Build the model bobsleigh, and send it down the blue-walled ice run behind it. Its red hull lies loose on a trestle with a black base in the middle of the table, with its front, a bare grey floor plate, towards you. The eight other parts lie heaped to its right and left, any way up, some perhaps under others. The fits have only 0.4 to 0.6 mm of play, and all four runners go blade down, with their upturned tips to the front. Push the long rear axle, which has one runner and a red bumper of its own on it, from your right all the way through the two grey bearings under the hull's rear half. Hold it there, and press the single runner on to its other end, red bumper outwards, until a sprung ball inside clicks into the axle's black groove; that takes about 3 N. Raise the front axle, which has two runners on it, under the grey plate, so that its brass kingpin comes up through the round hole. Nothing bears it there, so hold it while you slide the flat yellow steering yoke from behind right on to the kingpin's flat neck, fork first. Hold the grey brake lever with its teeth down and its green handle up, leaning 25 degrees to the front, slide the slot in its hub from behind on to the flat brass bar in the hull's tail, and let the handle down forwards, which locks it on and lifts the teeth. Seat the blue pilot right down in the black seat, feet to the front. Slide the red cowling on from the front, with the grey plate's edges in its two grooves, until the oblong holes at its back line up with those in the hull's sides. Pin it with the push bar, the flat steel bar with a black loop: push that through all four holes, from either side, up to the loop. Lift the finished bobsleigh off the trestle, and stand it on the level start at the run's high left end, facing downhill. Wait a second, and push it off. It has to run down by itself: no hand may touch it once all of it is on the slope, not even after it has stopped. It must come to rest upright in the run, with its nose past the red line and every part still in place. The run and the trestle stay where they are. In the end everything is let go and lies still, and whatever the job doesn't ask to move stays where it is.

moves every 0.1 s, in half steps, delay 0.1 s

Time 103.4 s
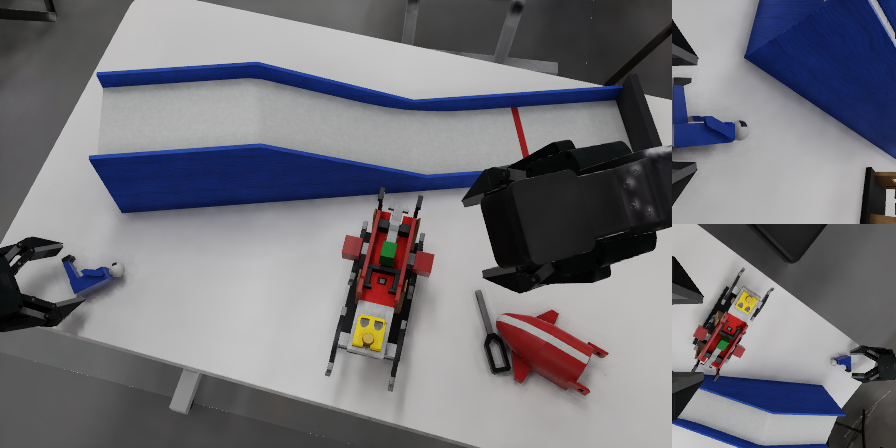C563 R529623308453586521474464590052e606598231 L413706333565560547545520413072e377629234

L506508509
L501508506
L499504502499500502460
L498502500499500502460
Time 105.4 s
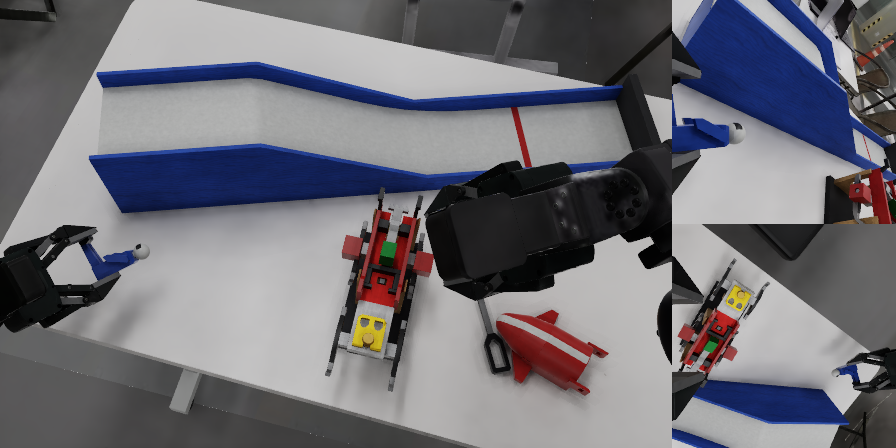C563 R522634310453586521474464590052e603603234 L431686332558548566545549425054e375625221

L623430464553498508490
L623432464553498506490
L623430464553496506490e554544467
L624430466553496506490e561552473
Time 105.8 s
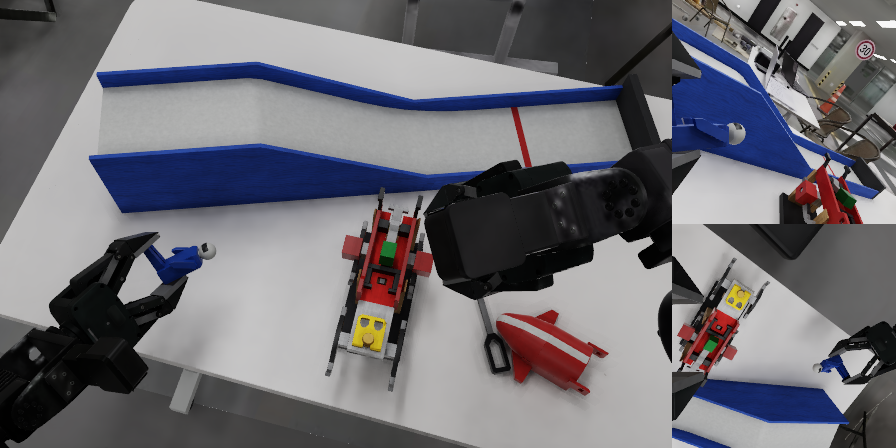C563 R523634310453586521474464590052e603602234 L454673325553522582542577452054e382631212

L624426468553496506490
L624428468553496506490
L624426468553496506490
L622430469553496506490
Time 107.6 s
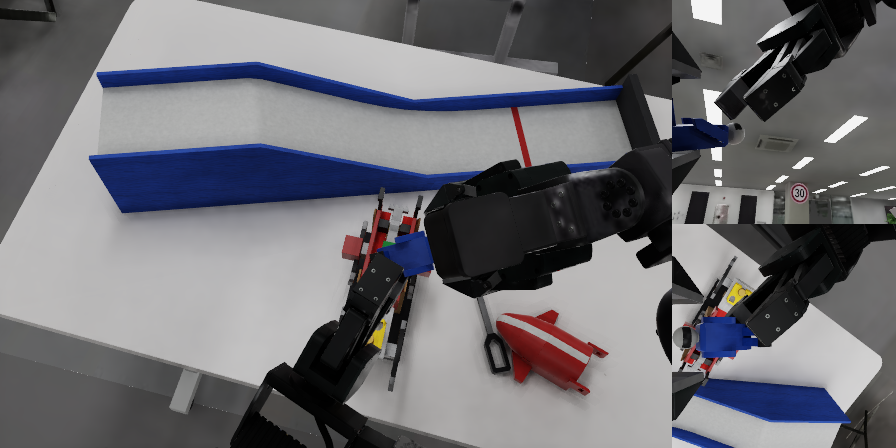C563 R522635312453586521475464590052e603602235 L513638310548450572526587543054e420655218

R479536507
R482530504
R486522501
R492512500
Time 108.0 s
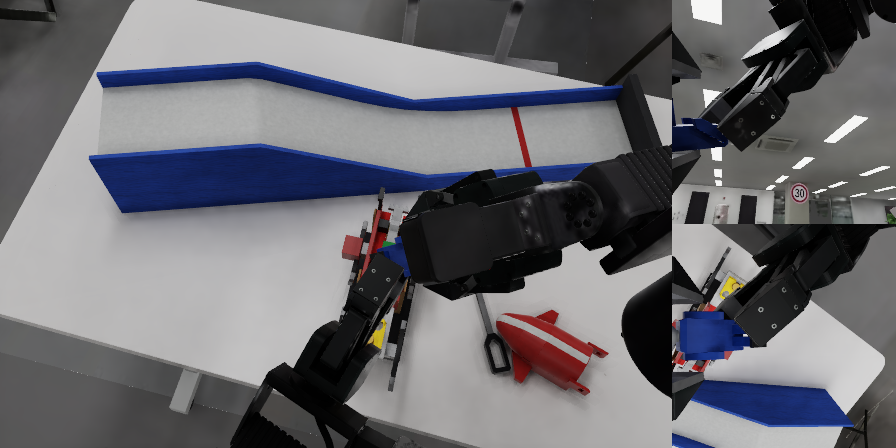C563 R519641313453585522475463590052e601605236 L513638310548450572526587543054e420655218

R494508501
R496504501500498500460
R496502499500498500460
R498502499500500500460
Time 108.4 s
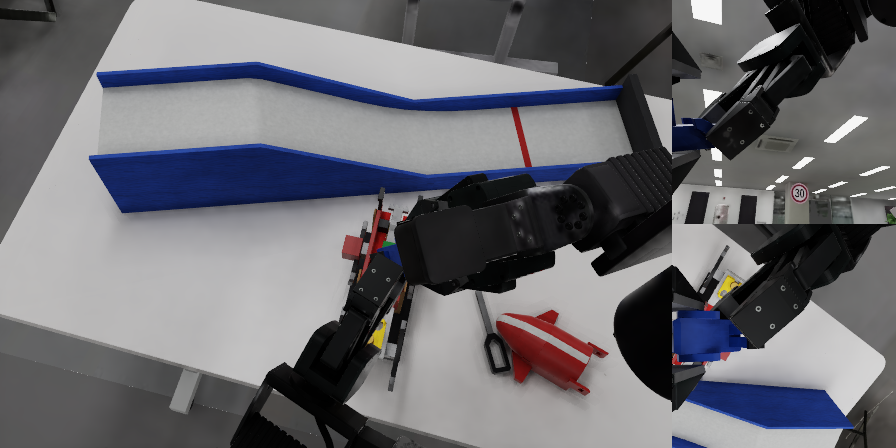C563 R518642313453585521474464590039e600605236 L513638310548450572526587543054e420655218

R498502500500500500464
R498502500500500500464
R498502500500500500464
R498500500
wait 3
L500500498500502500514
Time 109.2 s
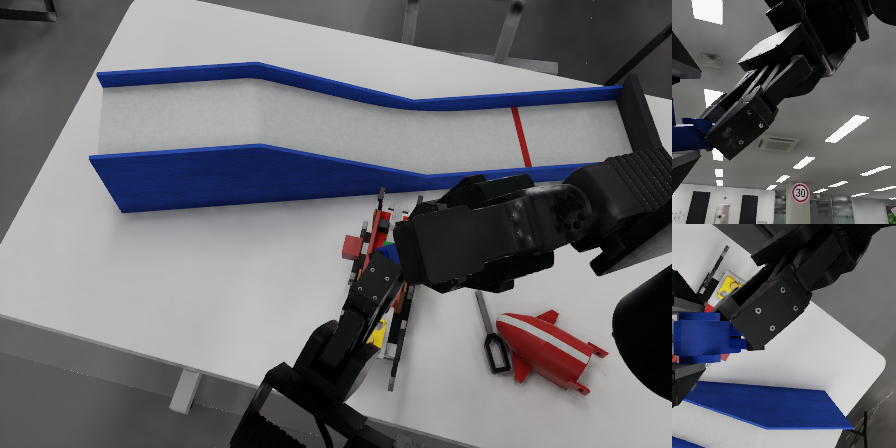C563 R518642313453585521474464590037e600606236 L513638310548450573526587543054e420655218

L501500496500502500513
L501500496500502500511
L496504501e491500513
L496504501e491500513
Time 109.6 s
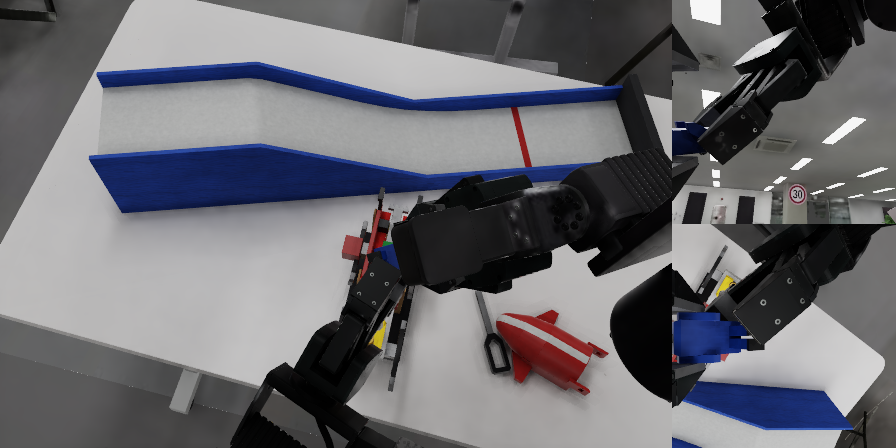C563 R518643313453585521474464590037e600606237 L513638309548450572527587542065e420654218

hold
hold
hold
L492508492
L485516481
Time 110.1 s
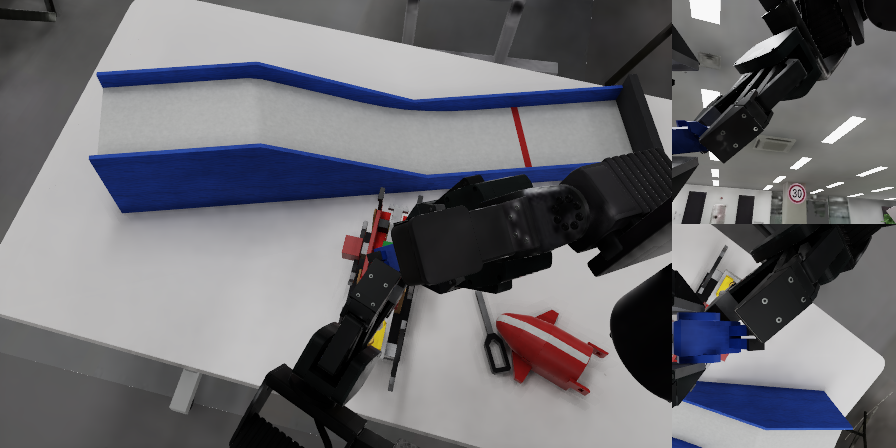C563 R518643313453585521474464590037e600606237 L513638309548450572527587542065e418654219

L473530463
L465538449e458484481
R513496493506494490490 L439526478484508518500e397462500
R526492488510488483490 L420504511468518537500
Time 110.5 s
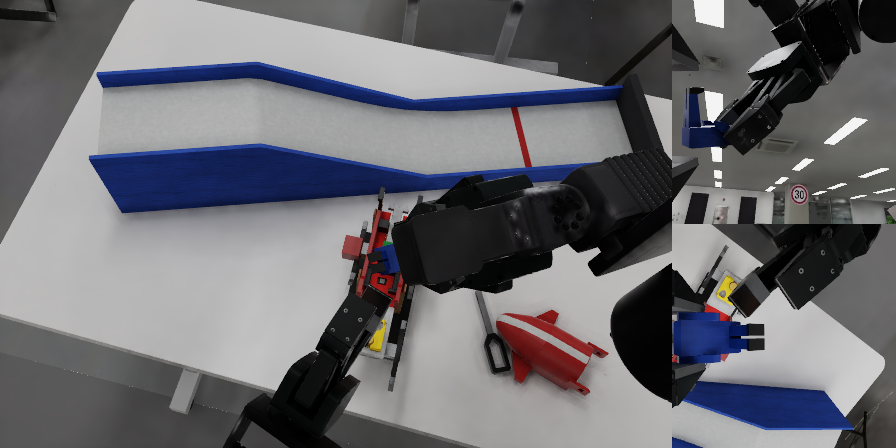C563 R519642313454586522473463589037e601604236 L505645303552456573523590537065e406648218

R542486478519478469490 L405480533467520543500
R555484472527472457490 L407476534468520545500
R540496480528470452490 L413480539466520545500
R522512491528470454490 L419484540466522545500
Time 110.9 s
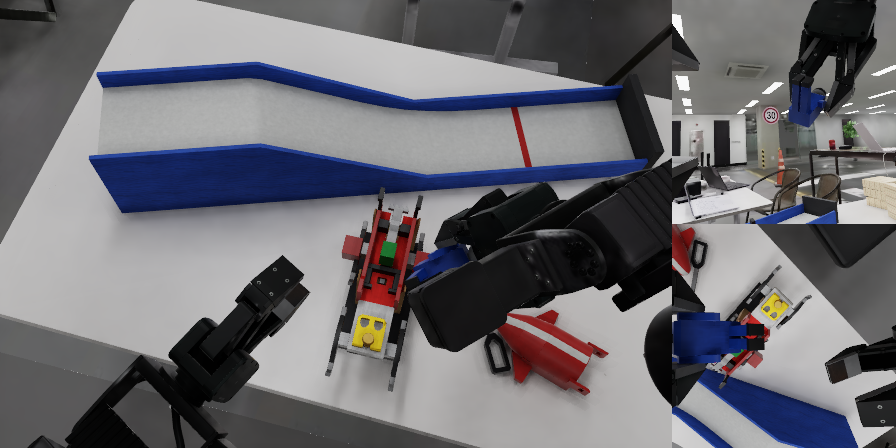C563 R528640310472591530451460577036e604599233 L488643310569491572500599512065e380631226

R504528499526468455490e496468517 L428492542466524545500
R498536507526468453490e488472528 L437502540467522543500
R495522505516480472490 L457504529476514530500
R483532508514480472490 L446506542475514533500
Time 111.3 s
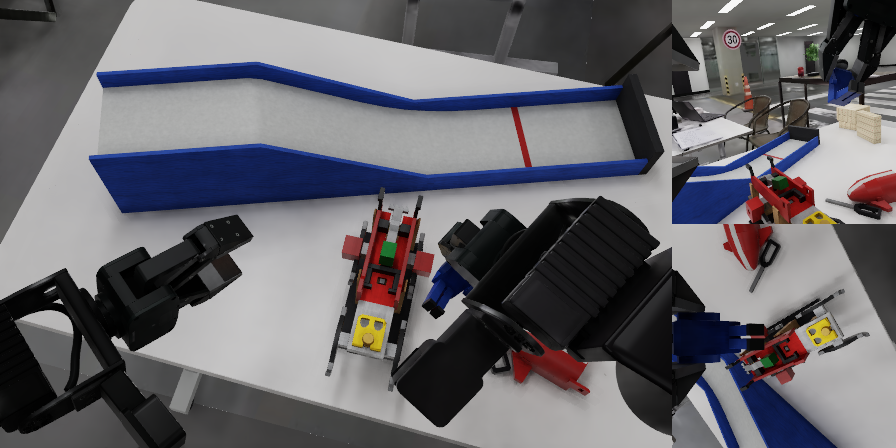C563 R530645311494590544424467556036e603594238 L475643317576530558471595489065e364601242

R477544526523474459490 L436514552466516539500
R454572532524470455490 L433522572465516543495
R444580542524472455490 L442530576463516542495
R437588546521474458490 L457550580462516540500
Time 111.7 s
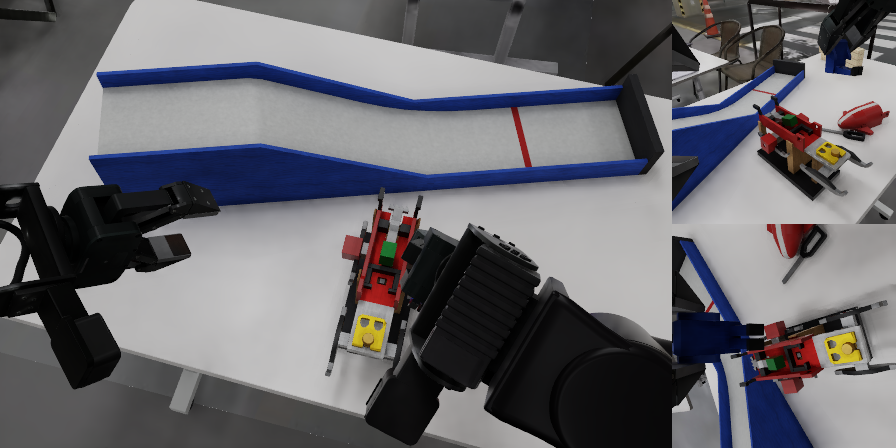C563 R524654318508580559410481538036e596595246 L465649324570561537446579471063e365594250

R434590549517476461490e404522570 L470564583462514538500
R454580532510484475490e429520546 L489572566470510530500
R475564514505490488490 L502574553478504522500
R495556503 L505564530483502514500
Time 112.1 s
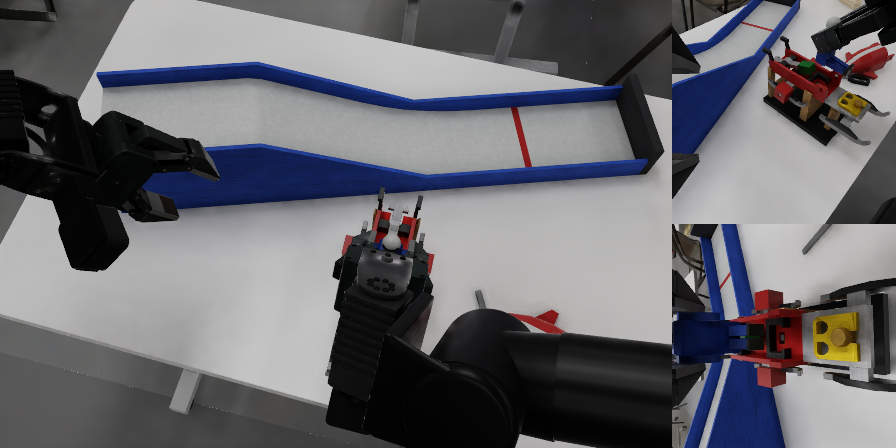C563 R514669326515570570403498523036e581600257 L461660339557581514428557460061e376580276

R497554497 L503546522488502511500
R499532496 L498526511493500506500
R497514497 L497510505
R496502499 L497504503
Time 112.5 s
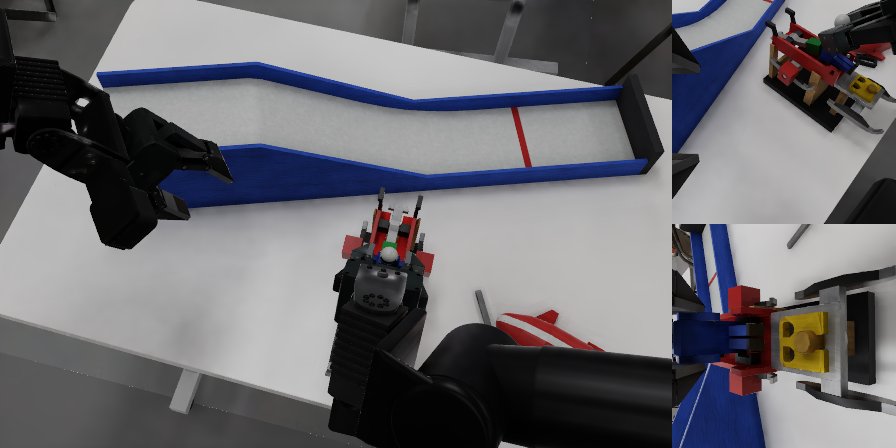C563 R514677327516570570403499523036e578604257 L462667342552585508425550458061e385577286

R496502499
R496502499
R496500499
hold
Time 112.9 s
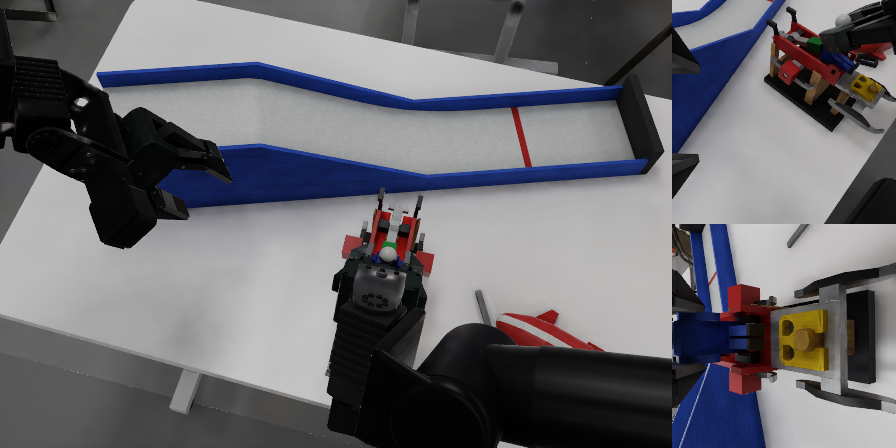C563 R514677327516570570403499523036e578604257 L462668342552585507425550457061e385577286

hold
hold
R498500499
R498502499
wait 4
R500502498
R499506496
R500508498
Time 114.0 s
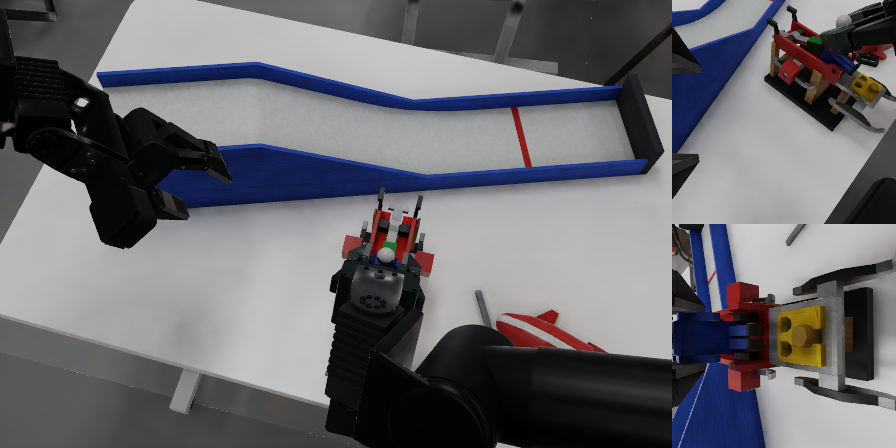C563 R513677326515570570403499522036e578604257 L462668342552585507425550457061e385577287

R500510498
R500510500
R500510500
R500506500
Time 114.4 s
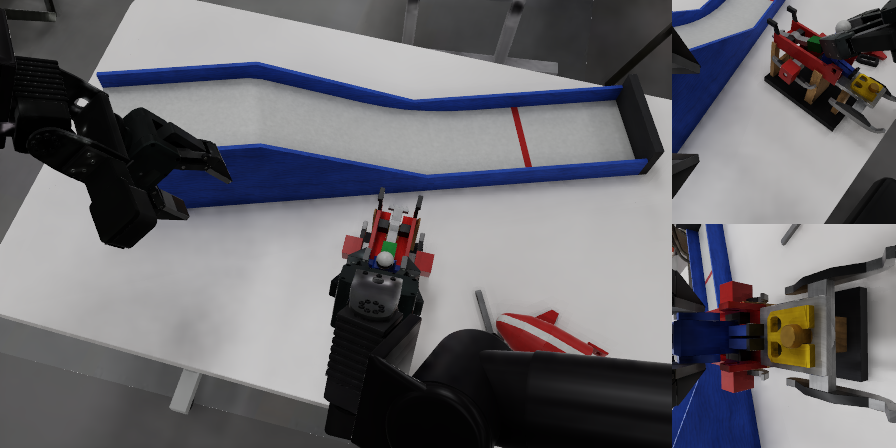C563 R513679326516570570403499523036e577605257 L462668342552585507425550457061e385577287

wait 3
R500504500
R500508500
R500506500
hold
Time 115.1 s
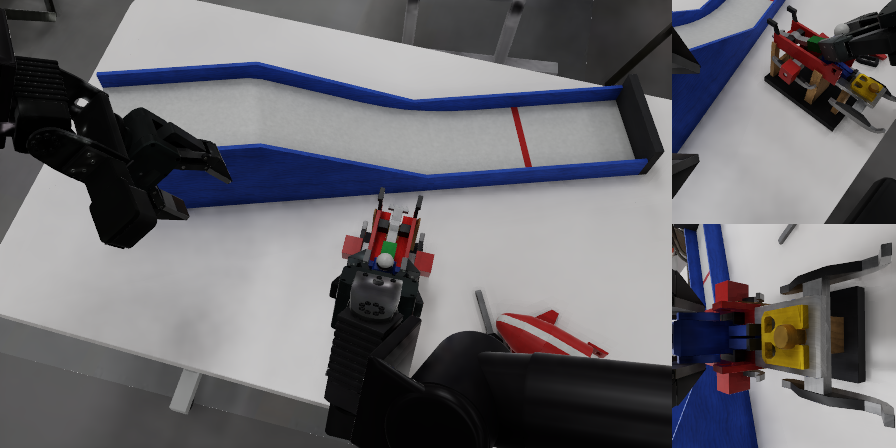C563 R513680326516570570403499523036e577606257 L462668342552585507425550457061e385577287

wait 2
R500500500500498500518
R500500500500498500518
R500500500500500500516
R502498501500500500505
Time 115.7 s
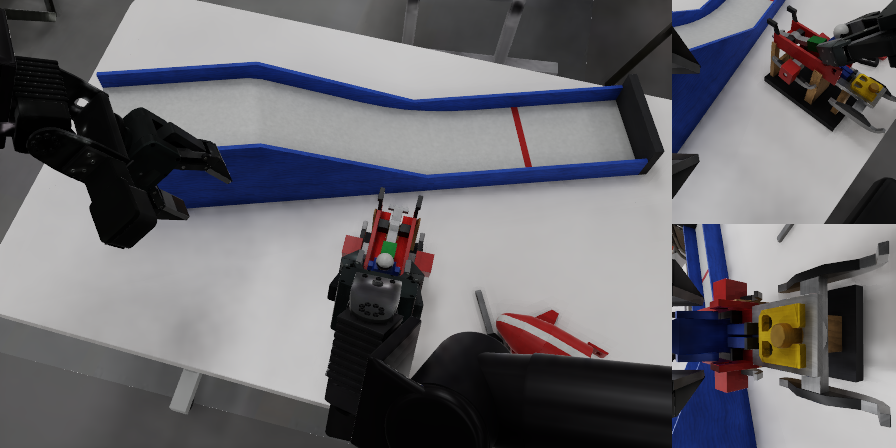C563 R513680326515570570402499522052e577606257 L462668342552585507425550457061e385577287

hold
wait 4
R497486486
R493472473
R498452457499504506500
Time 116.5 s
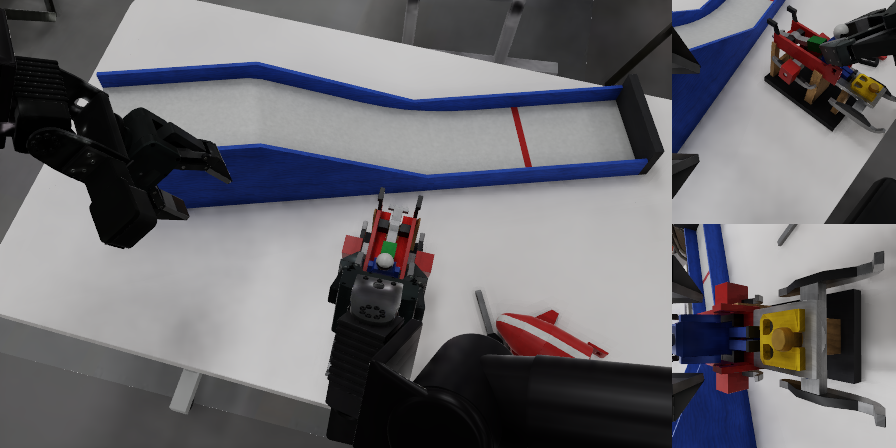C563 R513679324515570570402499522053e579605256 L462668342552585507425550457061e385577287

R506438449499508515500
R543442463496520536507
R575450480492532553507
R594476488491548549514
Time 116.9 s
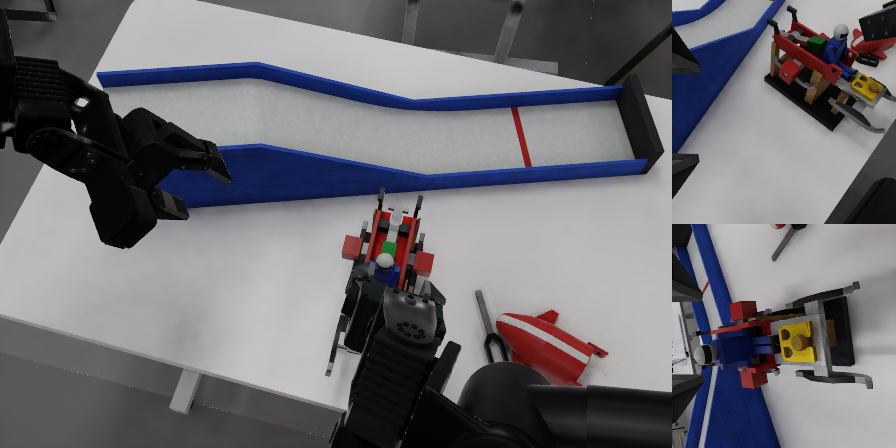C563 R518668316509574567407483532057e588603250 L462668342552585507425550457061e385577287

R587494487491554541510
R580520483488558534507
R581526487488562528500
R570538485484564518505e489528498
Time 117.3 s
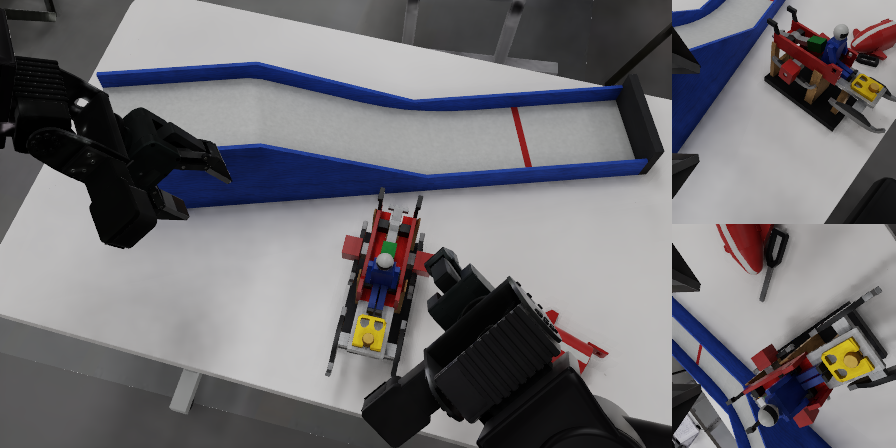C563 R538668314513582556439462570069e598607238 L462668342552585507425550457061e385577287

R567546486482568510500e474524519
R557548488482566504508
R556554487480566503506
R553560489480566501500
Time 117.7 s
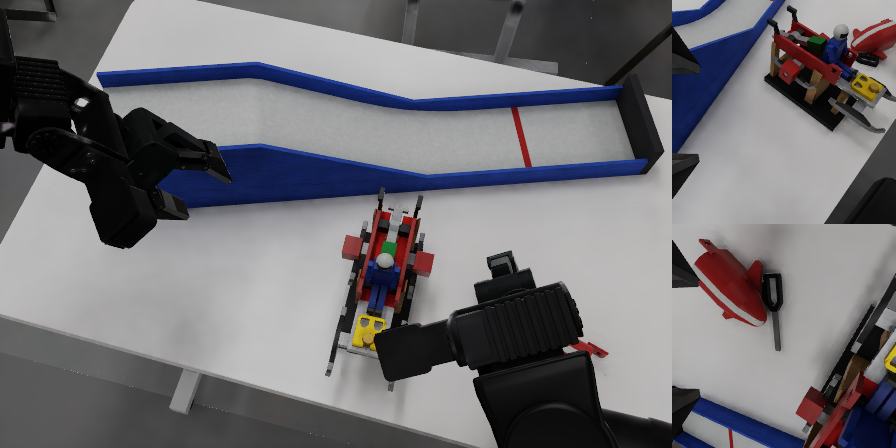C563 R550676311530588537477469592076e593612240 L462668342552585507425550457061e385577287

R552562492479566499500
R547568491476564493500e432514549
R546572493475564491500e420512552
R541558498479554491500
